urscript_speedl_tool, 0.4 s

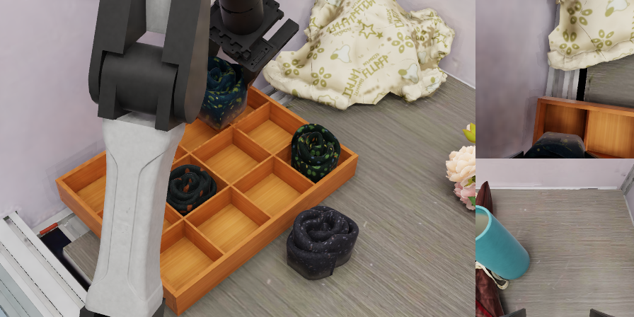R 536 485 84, 53 70 49, 68 0 -73, 74. L -6 592 762, 10 91 41, 75 20 -63, 70. Camera 701, 1 72 70, 100 -1 0

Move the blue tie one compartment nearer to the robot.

speedl(in_tool([0.000, 0.000, 0.000, 0.00, 0.00, 0.00]), a=5) # right
rq_move(0) # right
speedl(in_tool([-0.074, -0.011, -0.046, 0.04, 0.22, -0.05]), a=5) # left
rq_move(29) # left
